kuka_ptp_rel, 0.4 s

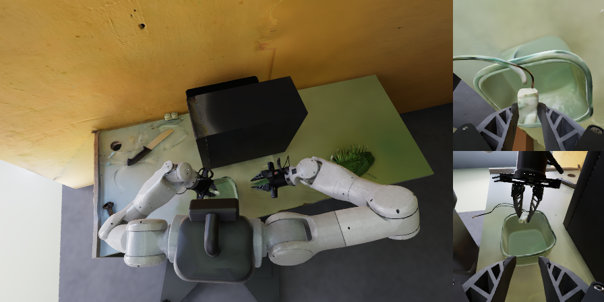R joints -109 23 71 -125 56 -20 37, 237 -147 171, -2 82 -58, 100 3 0, 28. L joints 80 -49 -57 -128 -160 -42 84, 225 24 93, -9 -52 -85, 99 -17 0, 19. Camera -47 -40 1197, 39 1 -92, -2 -100 -2

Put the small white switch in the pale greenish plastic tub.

R: GRIP(28.5)
L: PTP_REL {A1 1.25, A2 -0.51, A3 5.10, A4 5.52, A5 -1.00, A6 4.20, A7 -8.15}
L: GRIP(0.0)
